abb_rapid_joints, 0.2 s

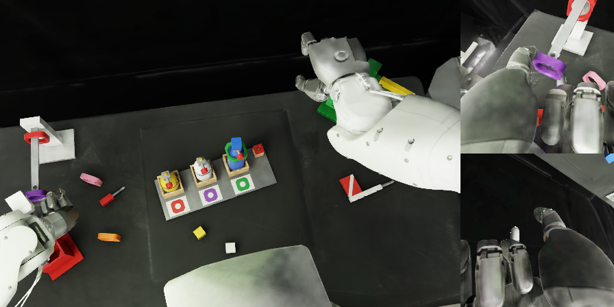R joints 156 -23 -75 108 -42 -30 -31, 564 -196 314, 44 6 -90, -84 36 -40, 39, tips -55 -70 201, -51 -118 200, -27 -76 100, -7 -79 93, 14 -82 84. L joints 83 -81 -7 106 136 -23 33, 462 401 128, 87 34 -35, -1 -71 -71, 51, tips -51 66 198, -50 129 198, -26 77 98, -6 78 94, 16 80 88. Camera 170 25 1028, 32 -6 -94, -18 -98 0
T_ROB_R: MoveAbsJ [156.2,-23.2,-74.5,107.7,-41.6,-29.9,-30.6], vmax, fine, tool0;
T_ROB_R: g_MoveTo 39.1;
T_ROB_R: Set_thumb [-54.7,-70.4,200.5];
T_ROB_R: Set_index [-51.3,-118.0,199.8];
T_ROB_R: Set_middle [-27.4,-76.0,99.8];
T_ROB_R: Set_ring [-7.0,-78.7,92.6];
T_ROB_R: Set_little [13.8,-82.0,84.5];
T_ROB_L: MoveAbsJ [83.4,-81.1,-6.6,106.5,135.8,-23.0,33.1], vmax, fine, tool0;
T_ROB_L: g_MoveTo 50.9;
T_ROB_L: Set_thumb [-51.1,65.7,197.8];
T_ROB_L: Set_index [-50.4,128.5,198.5];
T_ROB_L: Set_middle [-25.8,77.2,98.4];
T_ROB_L: Set_ring [-5.5,78.3,94.0];
T_ROB_L: Set_little [15.9,80.5,88.2];

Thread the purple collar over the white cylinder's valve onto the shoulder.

T_ROB_R: g_MoveTo 42.0;
T_ROB_R: Set_thumb [-54.7,-70.5,200.5];
T_ROB_R: Set_index [-51.2,-117.7,199.7];
T_ROB_R: Set_little [13.9,-81.9,84.6];
T_ROB_L: MoveAbsJ [83.1,-82.5,-6.9,108.0,135.3,-22.5,33.0], vmax, fine, tool0;
T_ROB_L: g_MoveTo 5.8;
T_ROB_L: Set_thumb [-51.1,65.6,197.8];
T_ROB_L: Set_middle [-25.8,77.2,98.5];
T_ROB_L: Set_little [15.9,80.4,88.2];
